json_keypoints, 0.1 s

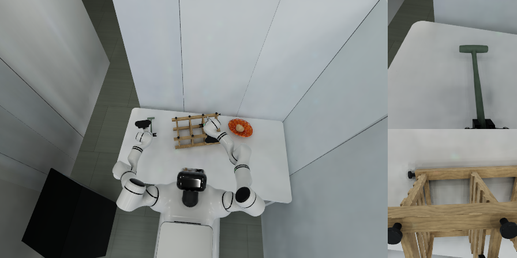R 550 -61 145, 48 10 -87, -20 98 1, 9. L 494 314 55, 48 8 -87, 18 -98 1, 11. Camera -153 -9 1412, 47 1 -88, 6 -100 2
{"right": {"points": [492.5, -73.2, 249.6, 552.4, -75.0, 144.7, 546.6, -46.6, 144.9]}, "left": {"points": [436.0, 304.1, 159.1, 497.0, 298.3, 54.7, 491.5, 329.2, 54.5]}}

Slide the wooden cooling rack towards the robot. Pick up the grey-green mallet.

{"right": {"points": [492.7, -72.8, 249.6, 551.8, -70.3, 144.7, 547.7, -50.8, 144.8]}, "left": {"points": [416.3, 308.0, 186.1, 475.0, 300.5, 81.3, 471.9, 320.2, 80.0]}}
